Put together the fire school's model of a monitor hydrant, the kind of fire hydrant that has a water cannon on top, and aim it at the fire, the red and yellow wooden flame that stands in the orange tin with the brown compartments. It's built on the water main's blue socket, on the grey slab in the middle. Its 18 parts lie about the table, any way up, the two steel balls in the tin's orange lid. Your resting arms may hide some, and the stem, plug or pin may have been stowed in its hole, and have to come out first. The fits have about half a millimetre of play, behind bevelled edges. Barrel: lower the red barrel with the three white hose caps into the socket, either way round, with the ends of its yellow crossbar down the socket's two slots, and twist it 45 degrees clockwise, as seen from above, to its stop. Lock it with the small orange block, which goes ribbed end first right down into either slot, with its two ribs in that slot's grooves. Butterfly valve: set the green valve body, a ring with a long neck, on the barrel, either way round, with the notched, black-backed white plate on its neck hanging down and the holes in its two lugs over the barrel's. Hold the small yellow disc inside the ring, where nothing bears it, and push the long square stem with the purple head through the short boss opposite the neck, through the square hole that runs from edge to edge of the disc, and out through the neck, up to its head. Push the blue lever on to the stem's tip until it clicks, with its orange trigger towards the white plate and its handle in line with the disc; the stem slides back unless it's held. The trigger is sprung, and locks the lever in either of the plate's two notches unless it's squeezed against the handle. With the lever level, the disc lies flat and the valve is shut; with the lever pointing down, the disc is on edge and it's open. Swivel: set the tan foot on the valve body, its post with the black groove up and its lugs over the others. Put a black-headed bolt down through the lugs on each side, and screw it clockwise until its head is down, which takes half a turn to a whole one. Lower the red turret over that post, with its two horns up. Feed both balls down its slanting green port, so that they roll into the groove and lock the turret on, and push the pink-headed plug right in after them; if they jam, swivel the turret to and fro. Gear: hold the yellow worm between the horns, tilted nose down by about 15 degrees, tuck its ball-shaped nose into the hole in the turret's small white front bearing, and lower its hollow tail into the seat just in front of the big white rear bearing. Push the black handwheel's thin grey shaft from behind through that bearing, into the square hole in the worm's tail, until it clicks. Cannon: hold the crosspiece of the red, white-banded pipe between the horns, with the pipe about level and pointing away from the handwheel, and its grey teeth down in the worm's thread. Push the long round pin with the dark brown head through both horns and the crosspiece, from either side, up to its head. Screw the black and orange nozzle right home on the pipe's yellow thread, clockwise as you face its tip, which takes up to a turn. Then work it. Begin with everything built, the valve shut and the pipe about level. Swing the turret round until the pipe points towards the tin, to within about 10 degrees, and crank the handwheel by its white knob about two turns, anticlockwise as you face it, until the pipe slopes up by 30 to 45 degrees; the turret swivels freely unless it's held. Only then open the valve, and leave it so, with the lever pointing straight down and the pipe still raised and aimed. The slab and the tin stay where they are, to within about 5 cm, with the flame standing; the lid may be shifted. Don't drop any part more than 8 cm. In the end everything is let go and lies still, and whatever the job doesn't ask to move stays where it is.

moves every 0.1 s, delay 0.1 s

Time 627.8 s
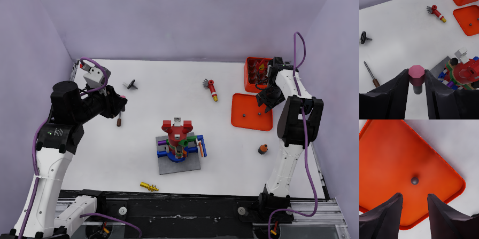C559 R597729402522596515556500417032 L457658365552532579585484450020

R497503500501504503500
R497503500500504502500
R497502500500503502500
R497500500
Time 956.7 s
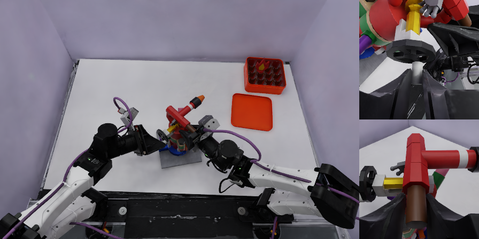C559 R506687354430499572572502570023 L489691341584525547545418463014

R502501502 L503487502495502483500
R501501502 L502491502496501486500
L501496502497501489500
L501507499496502494500
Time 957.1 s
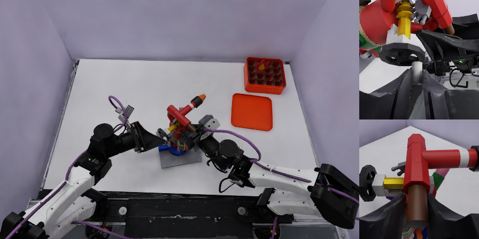C559 R506687355431499573573500569024 L489687343587515547533411469014

L502508498497502496500
L502509498498502498500
L503512497498503499500
L503513496499503500500
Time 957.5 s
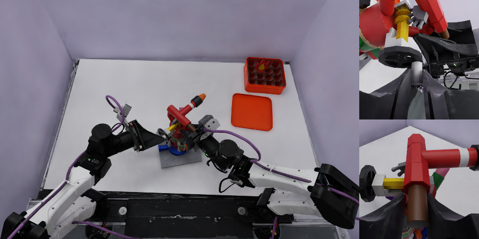C559 R506687355431499573573500569024 L488686344587513549529409471014

L503513496499503500500
L503512496499503501500
L502511497498503502500
R498500499 L502511496497502502500
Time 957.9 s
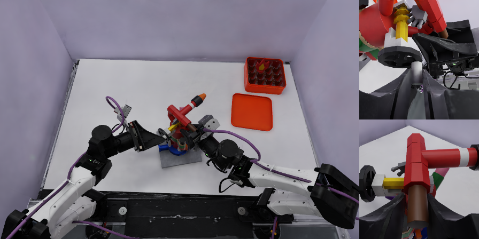C559 R507687355432499573573499568024 L488686344587510548528409469014

R498500499 L502511496497502502500
R498500499 L501511496497502502500
R498500499 L501511496497502503500
R498500498 L501511496497502503500
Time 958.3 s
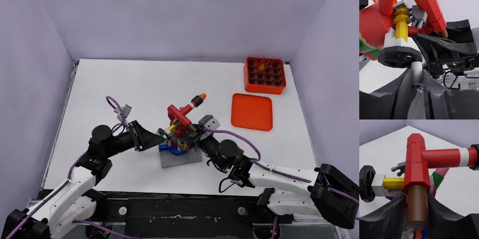C559 R507687355432499573573499568024 L488686344587510548527409469014

R498500498 L501511496497502503500
R498500499 L501511496497502502500
R498500499 L501510497497502502500
R498500499 L501510497497501502500
R498500498 L501509497497501502500
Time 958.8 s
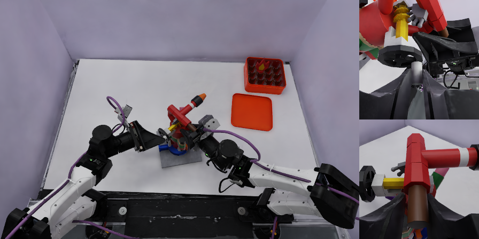C559 R507687355432499573573499568024 L489686343588510547527409469014

R498500498 L500508498498500502500
R499500499 L500507498498500502500
L500506499
L499506499
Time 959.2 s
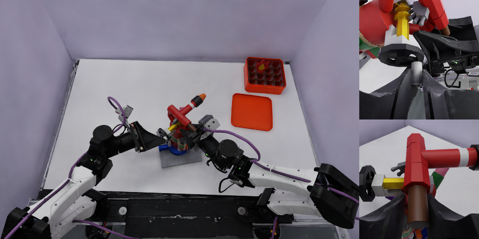C559 R507688355432499573573500568024 L489687343588511546528409469014

L499505499
L499505499
L499505499
L499504500
L499504500
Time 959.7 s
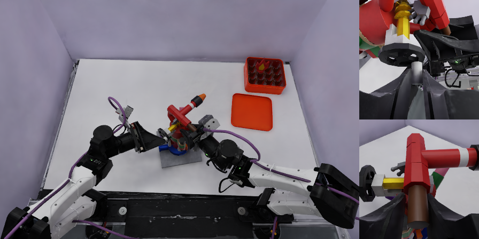C559 R507688355432499573573500568024 L489687343588511546528409469014

L499503500
L499503500
L499503500
L499502501
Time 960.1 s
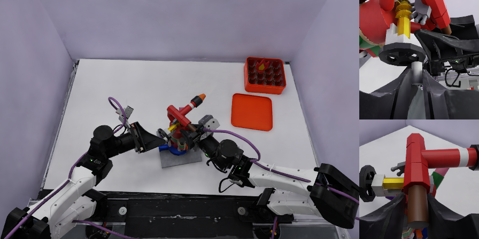C559 R507688355432499573573500568024 L489688343588512546528409470014

L499502501
L499502501
L499502501
L499502501
L499502501
L499502501
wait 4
L500500501498500501500
L500499502497500501500
L499498503497500502500
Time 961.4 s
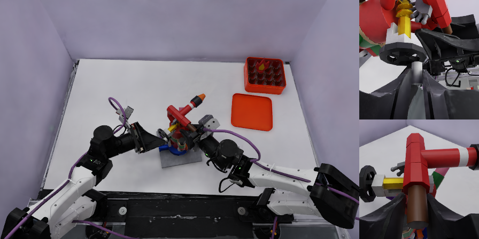C559 R506688355431499573573501569024 L489688342588512546528409470014

L498495504497500502500
L498494504497501502500
L497492505
L497492506
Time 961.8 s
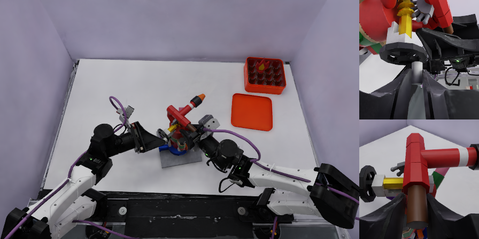C559 R506688355431499573573501569024 L489688342588514545529408472014

L496491507
L495491509
L494490511500498501500
L494490510501497501500
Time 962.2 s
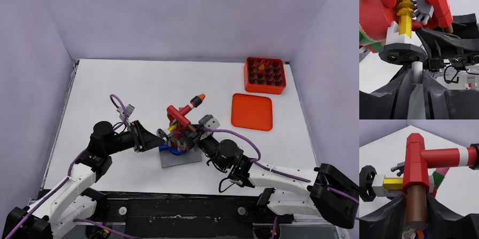C559 R506688355431499573573501569024 L488688342589516542529408473014

L495490510501496500500
L495490510502496500500
L495490510502495500500
L495490510502495500500
L495490510502495500500
L495490510502495500500
L495490510502495500500
L495490510502495500500
L495490510501495500500
L495490510501495500500
L495490510502495500500
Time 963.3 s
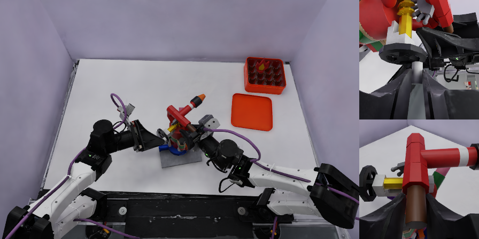C559 R506688355431499573573502569023 L488688342590517541529408474014

L495489510502495500500
L496491508499497496500
L497493506496498492500
L497495504493499489500
L497494504490499485500
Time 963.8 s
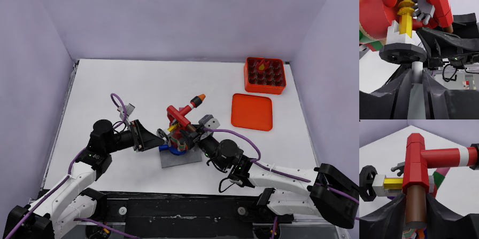C559 R506688355431499573573502569023 L488688342590516540527407476014

L497494505487498483500
L497493505484498482500
L497492506483498482500
L496491506482498482500
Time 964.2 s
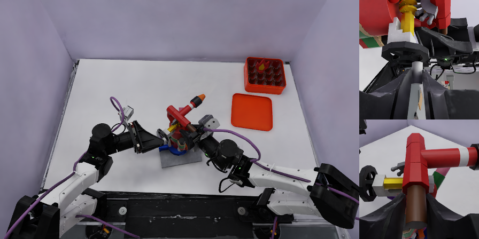C559 R506688355431499572572502569023 L488688342592508538515402485014

L496491507482497481500
L496491507482497481500
L496491507482496481500
L496490507487496486500
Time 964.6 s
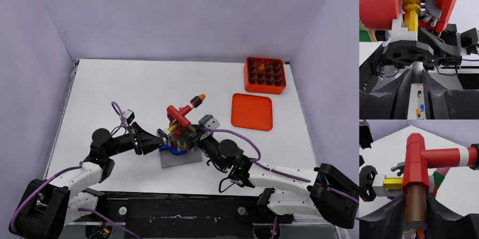C559 R506688355431499572572502569023 L488689342593500537499400503014

L496490507492496490500
L496490507496496494500
L496491507499496495500
L496491507500496496500
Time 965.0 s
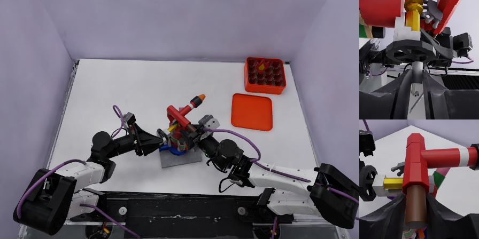C559 R506688355431499572572502569023 L488688342593496537490402514014

L496491507501495496500
L496491507501495497500
L496491507501495497500
L496491507501496497500
L496491507501496497500
L496491507501496497500
L496491507501496497500
L496491507501496497500
L498496504501496497517
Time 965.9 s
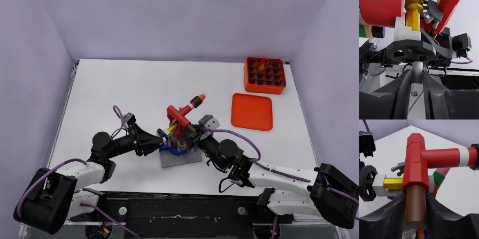C559 R506688355431499572572502569023 L488688343593496537490402516014

L501500501501496497517
L501500502502496497514
L500494505504496497500
L500488507508496499500
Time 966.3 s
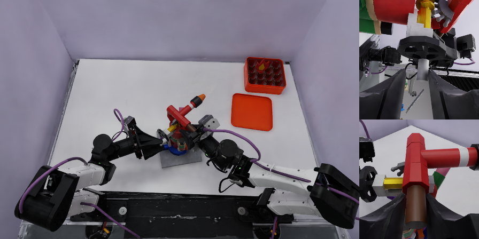C559 R506688355431499572572501569023 L488692341593498537490402519030

L500487506512496502500
L500487506514496505500
L501487507516496507500
L501488509519496511500
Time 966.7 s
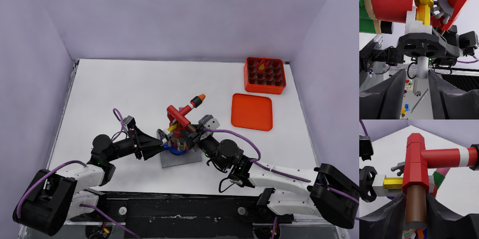C559 R506688355431499572572501569023 L488691340593498537493401514030

L501489510521496514500
L501491510523496517500
L501493509524496518500
L501496509523496519500
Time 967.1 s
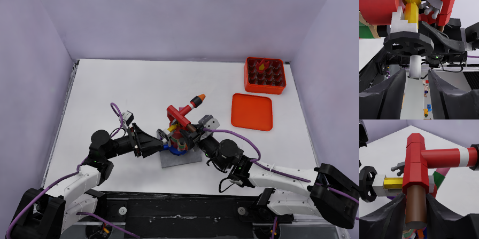C559 R506688355431499572572501569023 L488689340593502537503400498030

L501498509522496520500
L500497509523496520500
L500495510524496520500
L500495510524496520500
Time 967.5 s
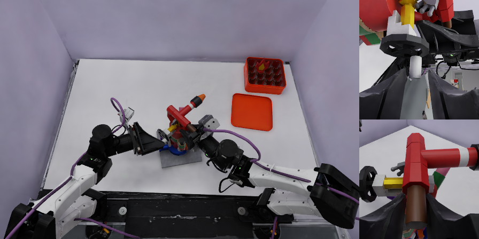C559 R506688355431499572572501569023 L488689340592512538520404480030

L500494510525496520500
L498495511523495518500
L496496513521494517500
L494496515520494515500
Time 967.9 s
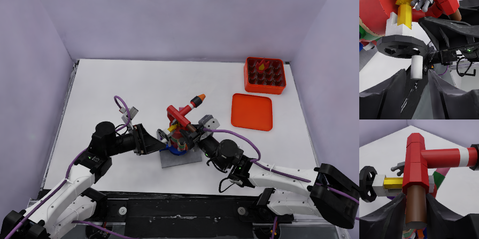C559 R506688355431499572572501569023 L489691340589522540538416461030

L494495516519494515500
L496490516522494516500
L497486515524494517500
L500482512525496515500
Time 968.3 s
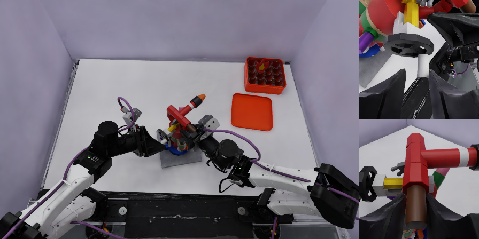C559 R506688355431499573573501569023 L488693340586529543549427453030

L502478509524497513500
L502478509519497508500
L500479511514496504500
L498480513510495501500
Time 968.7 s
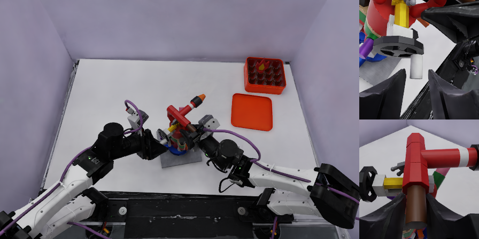C559 R506688355431499573573501569023 L490693339582534546557444440030

L498480513508495499500
L499478512508496498500
L500477511508496497500
L500479510507497497500
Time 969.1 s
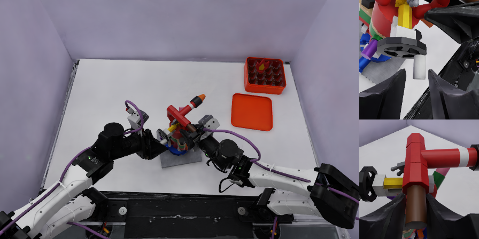C559 R506688355431499573573501569023 L489692340580535549560447439030

L500485507505498498500
L501491504503499498500
L501495502
L501498501
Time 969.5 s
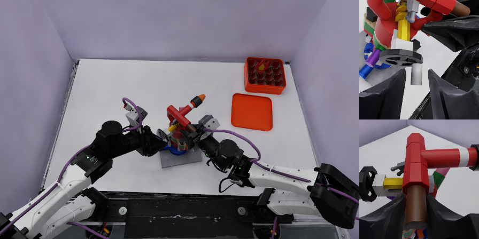C559 R506688355431499573573501569023 L489688342580532552560449438030

hold
hold
hold
L500502499
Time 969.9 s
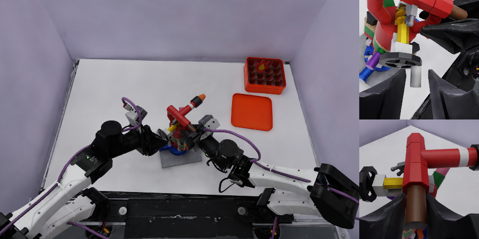C559 R506688355431499573573501569023 L489687343580530552560450438030

L500502499
L500502498
L500502498
L500502498
L500502498
L501505497
L502508497500500501500
L502510496
L501510497
L501508498
L500506501500499500470
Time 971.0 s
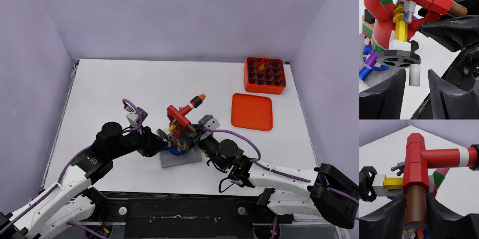C559 R506688355431499573573501569023 L490688342580530552559450437030

L500505501500499500470
L500506501500499501481
L500505500500500500487
L500505500500500500487
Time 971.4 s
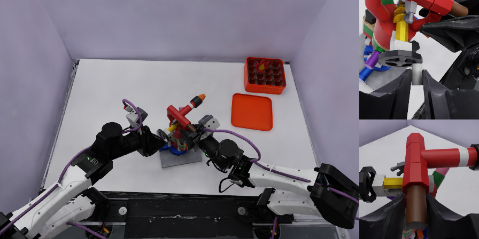C559 R506688355431499573573501569023 L489688342580530552560450437014

L500504500500500501487
L500502500
hold
hold
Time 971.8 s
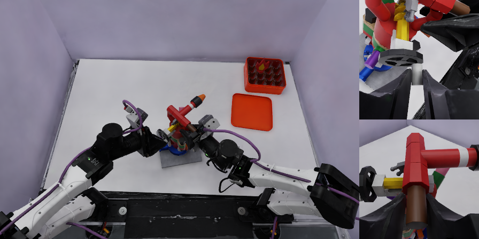C559 R506688355431499573573501569023 L490689342580529552559450437014

hold
L500501498501500498490
L500500497504500496490
L499500498503500496490
L498498500502500497490
L499496500
L499494501500499498490
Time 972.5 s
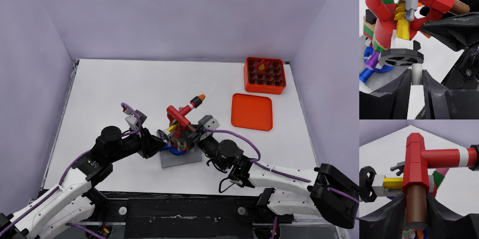C559 R506688355431500573573500569023 L489690342580526553559451436014

L499493500
L498492501500498499490
L498490502
L497489502
L497488502
L496487503500497499490
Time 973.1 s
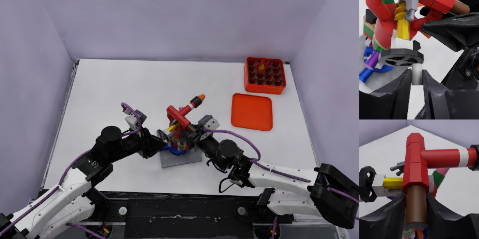C559 R506688355431500573573500569023 L489690342580527553559450436014

L496487503500497499490
L495486504500497499490
L495486505500496500490
L494486505500496500490
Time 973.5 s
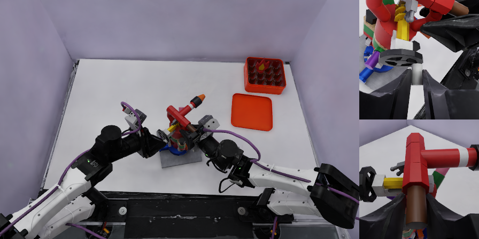C559 R506688355431500573573500569023 L489689342580527554559450437014

L494486505500496500490
L493488506500496500490
L493488507500496500490
L492488508500496500490
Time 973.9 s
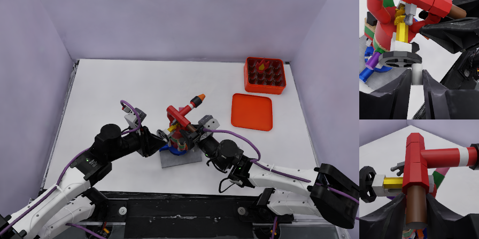C559 R506688355431500573573500569023 L489687342579528554560450437014

L493489508500496500490
L493489508500496500490
L494491507500496500490
L494493506500497500490
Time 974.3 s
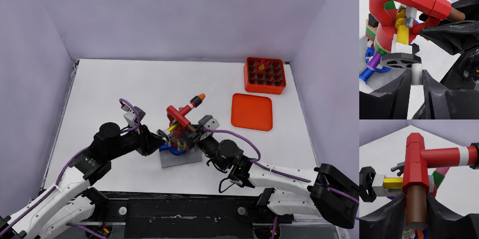C559 R506688355431500573573500569023 L488686342579528554560450438014

L495493506500497500490
L495494506500497500490
L496495505500497500490
L497497503
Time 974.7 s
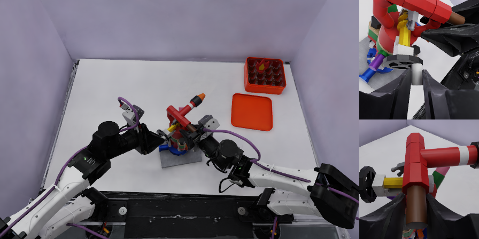C559 R506688355431500573573500569023 L488685343579528555561450439014

L498498503
L498498503
L498498503
L498498503
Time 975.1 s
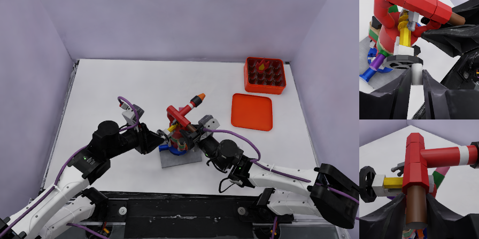C559 R506688355431500573573501569023 L488685343578528555561450439014

L498499502
L499499502
L499499502
L499499502
L499499502
L499499502
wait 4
L497500503
L495500504500498501490
L494500505
L494500505499498502490
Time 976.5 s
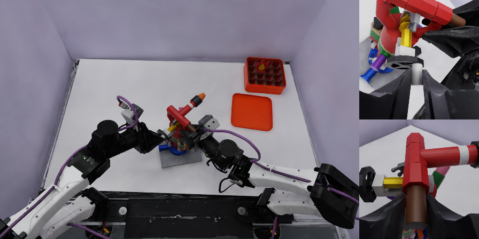C559 R506688355431500573573501569023 L487685344578528556561450439014

L493500506499498503490
L493501507498498503490
L492502507499498503490
L492503507499498503490
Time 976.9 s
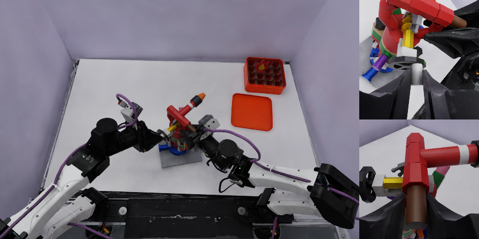C559 R506688355431500573573501569023 L486684345578529556562449440014

L493504506499499503490
L495505505498501503490
L495506505498501504490
L494507506498500504490
